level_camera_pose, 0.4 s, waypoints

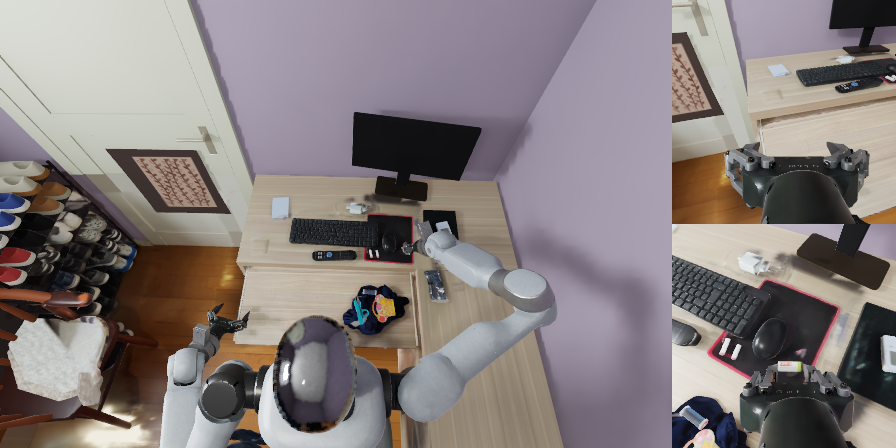R 273 1269 684, -19 87 46, 93 0 37, 39. L -381 1220 415, 21 57 79, 96 2 -28, 102. Camera 1422, -1 85 53, 100 2 0
R568817421481587546593500537039 L405805354521557579596502472102

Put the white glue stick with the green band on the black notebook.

R591817430488587548597500523000
